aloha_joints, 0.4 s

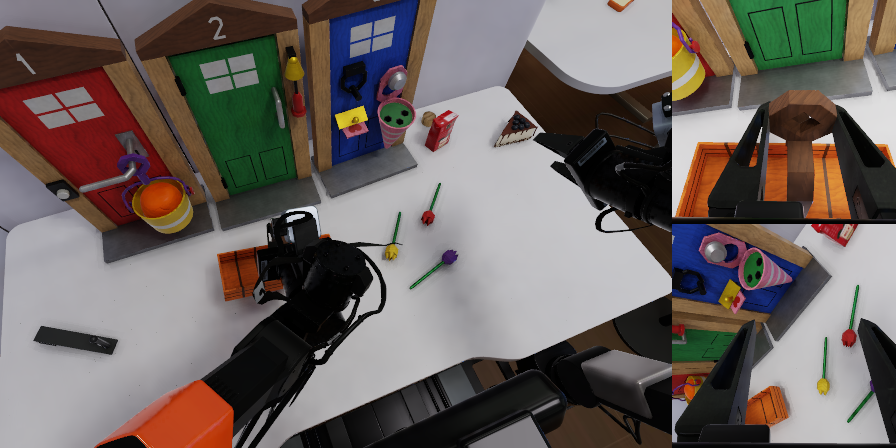R joints -1 69 -63 25 3 54, 282 -322 275, 87 2 -50, -39 -59 -70, 60. L joints -56 108 -64 -12 53 -14, 353 54 170, 94 3 -33, -4 -98 -20, 38. Camera 66 70 677, 46 -16 -88, -34 -94 0
[-0.982, 1.893, -1.125, -0.212, 0.928, -0.248, 0.41, -0.009, 1.197, -1.096, 0.434, 0.051, 0.948, 0.64]

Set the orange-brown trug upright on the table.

[-0.993, 2.016, -1.131, -0.421, 0.961, -0.367, 0.00, -0.009, 1.197, -1.096, 0.434, 0.051, 0.948, 0.65]
